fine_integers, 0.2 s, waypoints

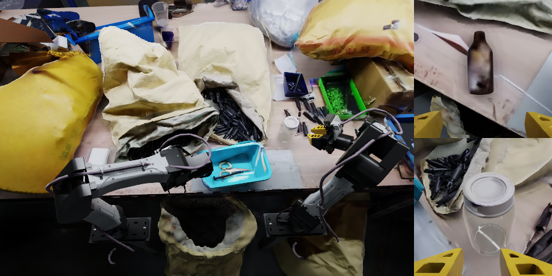R 298 -403 129, 58 71 -39, 76 -64 -4, 25. L 159 108 109, 36 20 -91, 47 -88 0, 59. Camera -163 -10 926, 50 0 -87, -3 -100 -2
29846,-40322,12945,-20721,-9323,-13476,2480,15860,10794,10880,-28843,-7277,-6112,5872

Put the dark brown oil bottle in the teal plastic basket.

30592,-40756,14261,-20443,-9238,-14105,2554,15810,10758,10898,-28852,-7190,-6069,5818
